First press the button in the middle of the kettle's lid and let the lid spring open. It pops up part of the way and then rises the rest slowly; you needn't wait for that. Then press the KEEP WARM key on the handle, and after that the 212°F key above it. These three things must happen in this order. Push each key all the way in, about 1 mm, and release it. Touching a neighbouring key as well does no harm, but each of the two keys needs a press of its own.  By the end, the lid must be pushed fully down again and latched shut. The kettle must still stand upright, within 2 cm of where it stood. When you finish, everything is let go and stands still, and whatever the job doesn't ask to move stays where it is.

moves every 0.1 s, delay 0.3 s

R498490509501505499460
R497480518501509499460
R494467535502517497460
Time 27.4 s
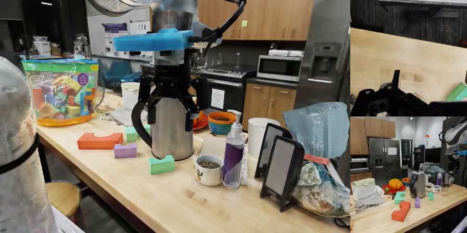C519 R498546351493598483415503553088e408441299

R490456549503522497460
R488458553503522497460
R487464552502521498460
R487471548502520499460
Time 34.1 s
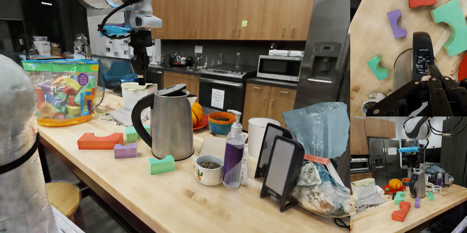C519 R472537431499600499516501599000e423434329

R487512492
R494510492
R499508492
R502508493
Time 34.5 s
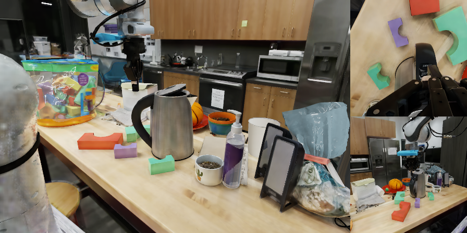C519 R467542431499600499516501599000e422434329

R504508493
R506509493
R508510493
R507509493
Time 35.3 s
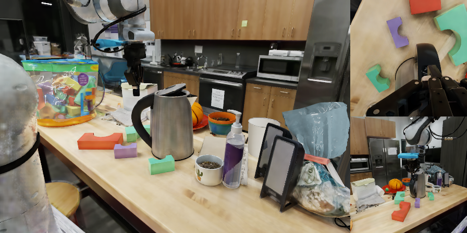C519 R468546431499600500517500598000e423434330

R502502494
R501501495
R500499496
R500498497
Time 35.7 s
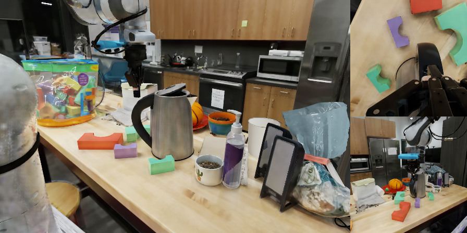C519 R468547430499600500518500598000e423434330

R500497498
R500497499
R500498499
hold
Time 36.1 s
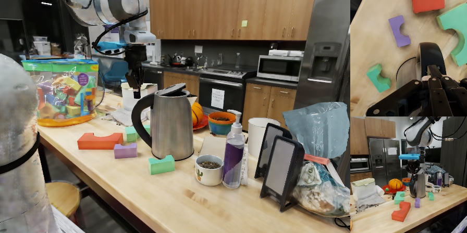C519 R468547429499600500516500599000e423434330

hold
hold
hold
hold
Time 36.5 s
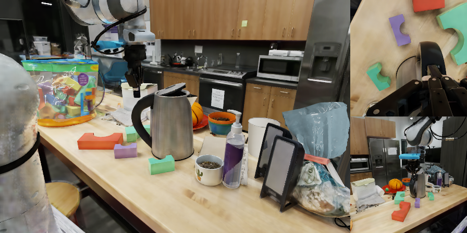C519 R468547429500600500515500599000e422434329

R501504500
R502506500
R502509500
R503510501
R502509502
R502507503
R502506504
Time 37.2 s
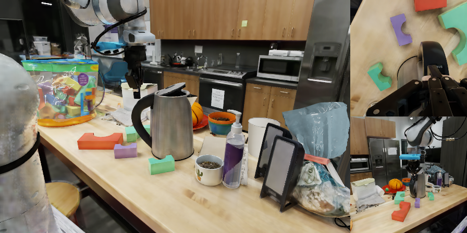C519 R468547428500600500515500599000e422434329

R502505504
R502505504
R502505504
R502505504
R502505504
R498495504
R495484505
R498484504
R501484503
R504487499
R503489497
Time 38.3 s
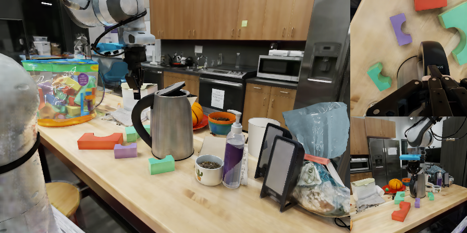C519 R469548428501600500515500599000e422434329

R502493497
R501496497
R501497497
R500497497
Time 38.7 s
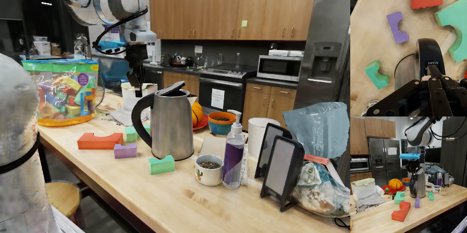C519 R470546429501600501516499599000e422434329

R500497498
R500497498
R500496498
R500496498
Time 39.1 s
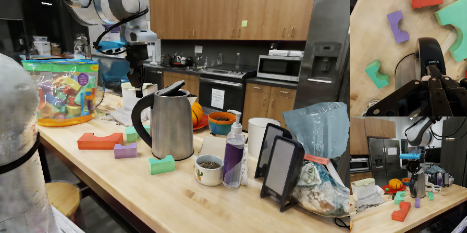C519 R470547429501600501516499599000e423434329

R500496498
R500496499
R500496500
R500497500
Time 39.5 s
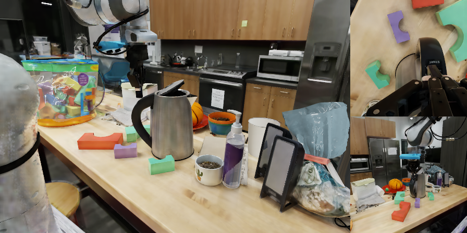C519 R470547429501600501516499599000e423434329

hold
hold
hold
hold
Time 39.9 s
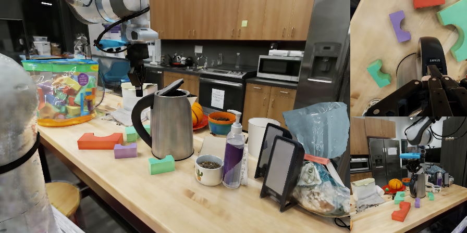C519 R471546429500600500516500599000e423434329

hold
hold
hold
R500503500
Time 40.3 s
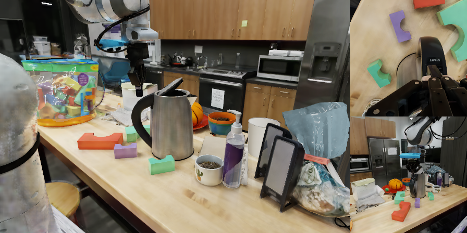C519 R471546429500600500516500599000e423434329

R500506500
R501509500
R502511500
R502510501
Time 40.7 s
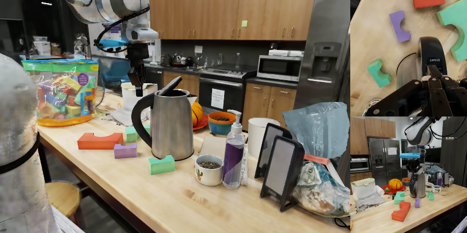C519 R471546428500600499516500599000e423434329

R502508501
R502506502
R502506502
R502506502
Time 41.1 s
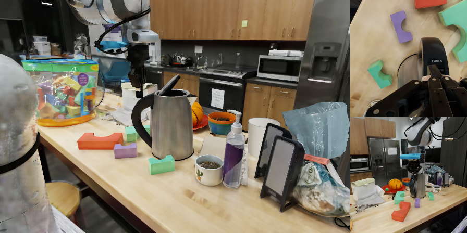C519 R471547428499600499516501599000e423434330

R502506502
R502506502
R502506502
R502507501
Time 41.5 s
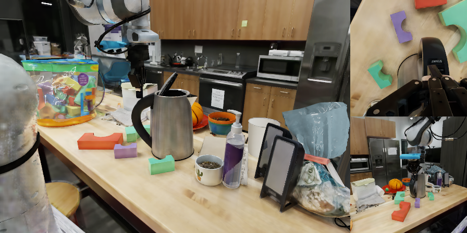C519 R471547428499600499516501599000e423434330

R501508500
R501508499
R501508498
R501507498
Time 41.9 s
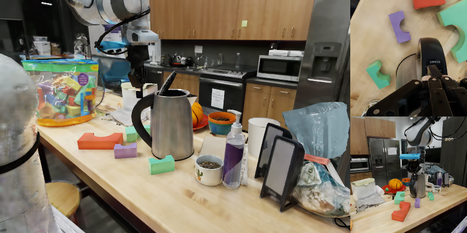C519 R470547429500600499515501599000e423434330

R501507498
R501507498
R501507498
R501507498
R501507498
R499493498
R497479499
R507463499
R517447498
R535440495
R548440492
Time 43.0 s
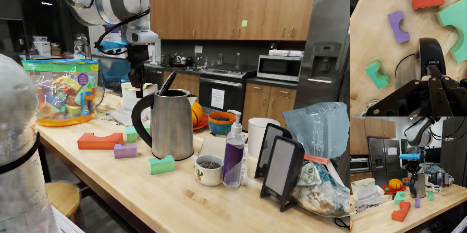C519 R471546430500600500515500599000e423434330

R552454489
R550468489
R545480490
R541495493498499502500
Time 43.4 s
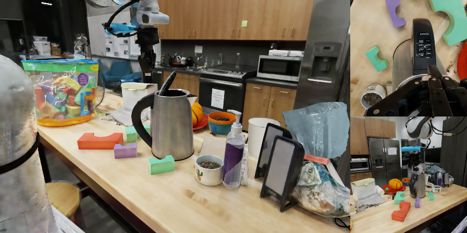C519 R482533429501600501516498599000e423434328

R540507494498499502500
R529508496498499502500
R524512498
R520515499
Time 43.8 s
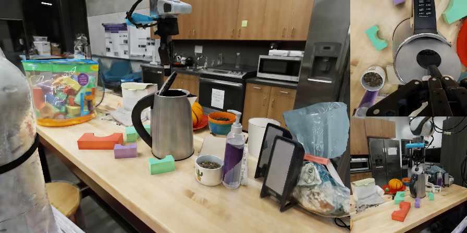C519 R496529426501600502516498599000e427434330

R516515500
R513515500
R509513500
R506511500
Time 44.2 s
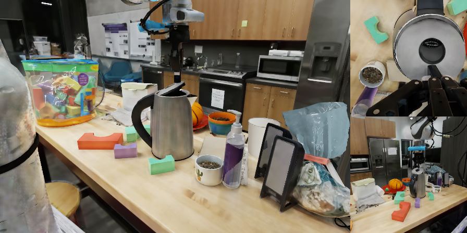C519 R503534425500600500516500599000e432434334

R504511500
R503512499
R501512498
R501512498
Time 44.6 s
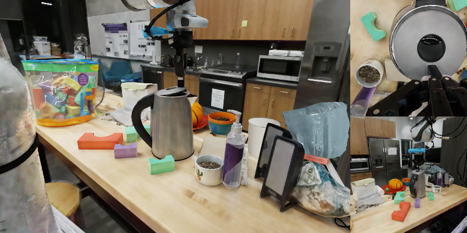C519 R506538425500600501516499599000e434434336

R500512498
R499512497
R499511497
R498511497
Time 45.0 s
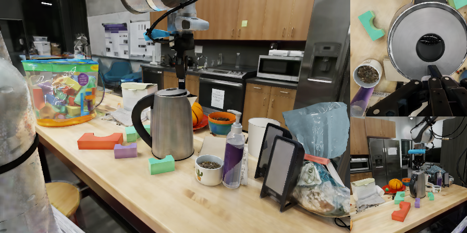C519 R506539426500600501515499599000e435435336

R498510497
R498510497
R498511497
R498512497
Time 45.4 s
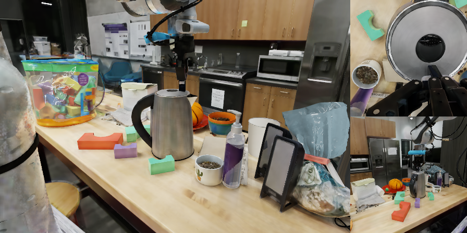C519 R507541426500600501515499599000e436435337

R498513497
R498515497
R498516497
R498517497
R498517497
R498517497
R498517497
R498517497
R498517497
R498517497
R498517497
R498517497
R498496497
R499475497
R492453498499500500540
R485433498499500500540
R477422498499500500540
R470420499499500500540
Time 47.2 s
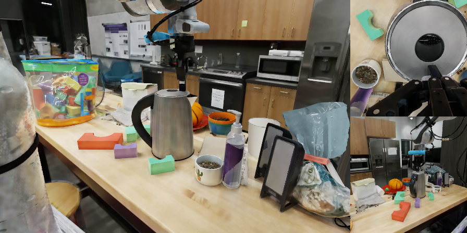C519 R507540426500600501515499599002e435435336

R473441499499501501540
R479464498499502501540
R485482498499503502540
R488492498499503503540
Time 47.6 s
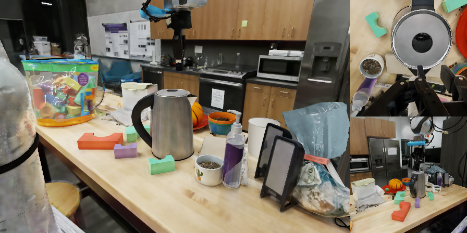C519 R504522427502600501513499599033e431434333

R489493498499503503534
R490493498499503503525
R491493500500503502517
R493493501500502501509
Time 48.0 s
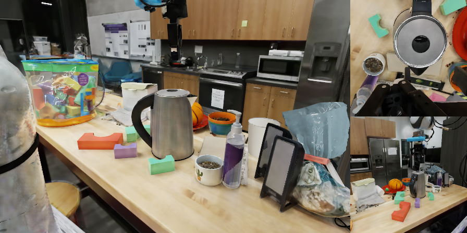C519 R502517426502600500513499599067e428434331

R496494501
R498496499
R499498498
hold
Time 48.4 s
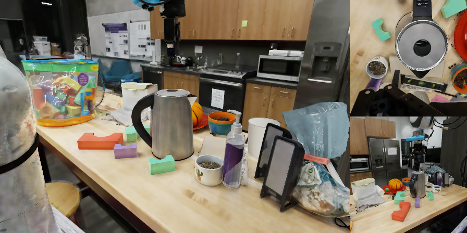C519 R500515426501600499515501599088e428434331

hold
hold
hold
hold
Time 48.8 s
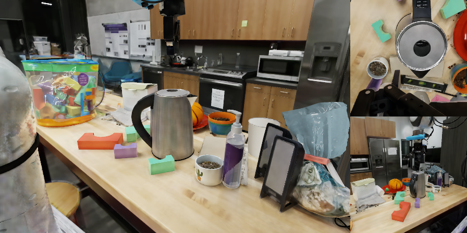C519 R499514426500600499516501599088e428434330

hold
hold
hold
hold
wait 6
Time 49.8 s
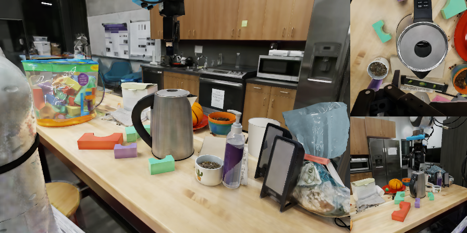C519 R499515426500600499516501599088e428434330

hold
hold
hold
hold
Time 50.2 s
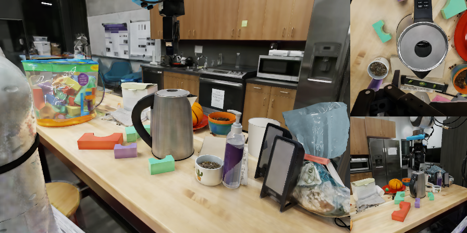C519 R499515426500600499516501599088e428434330

hold
hold
hold
hold
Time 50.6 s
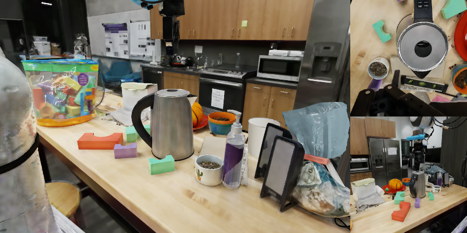C519 R499515426500600499516501599088e428434330

done
